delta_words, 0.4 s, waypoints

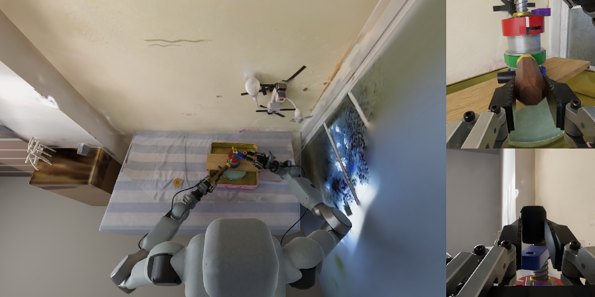R 98 1028 458, -89 -41 22, 24 0 97, 23. L -37 1168 401, 71 0 71, 71 1 -71, 26. Camera 1293, -1 90 43, 100 1 0

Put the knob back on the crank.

R left 2 down 5 near 1 tipnear 2 cw 1 tipright 1 close 13 L right 0 tipaway 0 close 13
